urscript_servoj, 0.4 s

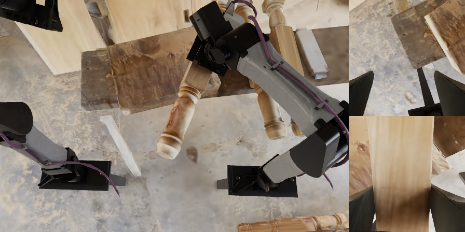R joints 37 96 88 -54 18 56, 331 -93 196, 55 2 -84, -33 -91 -24, 66. L joints 8 101 123 -83 13 21, 365 341 311, 51 -15 -85, -28 -96 1, 87. Camera -44 -12 815, 30 0 -95, 3 -100 1
servoj([0.6442, 1.6724, 1.5314, -0.9389, 0.3184, 0.9814]) # right
rq_move(62) # right
servoj([0.1483, 1.7659, 2.1499, -1.4436, 0.2235, 0.3692]) # left
rq_move(0) # left

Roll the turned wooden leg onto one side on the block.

servoj([0.4931, 1.3753, 1.1980, -0.5708, 0.0447, 0.9768]) # right
rq_move(182) # right
